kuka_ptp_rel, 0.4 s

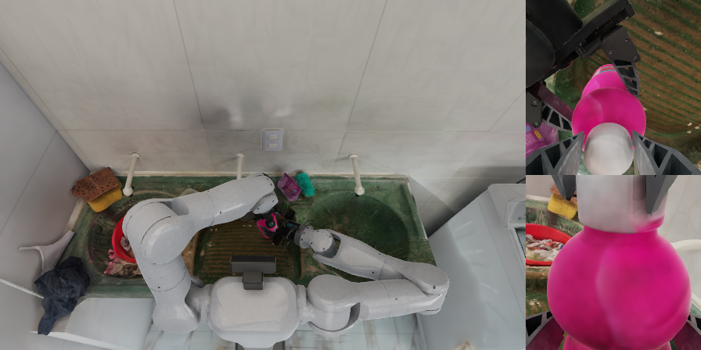R joints -33 -9 4 -138 52 3 -4, 344 -29 188, 55 78 -30, 84 -49 23, 60. L joints -75 -87 47 -113 -61 -6 -47, 322 -24 265, 22 -8 -97, -43 89 -17, 33. Camera -178 -30 1237, 57 1 -82, 1 -100 -1

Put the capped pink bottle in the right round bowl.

R: GRIP(18.7)
L: PTP_REL {A1 0.34, A2 0.24, A3 -0.20, A4 0.20, A5 3.98, A6 -3.89, A7 0.09}
L: GRIP(0.0)
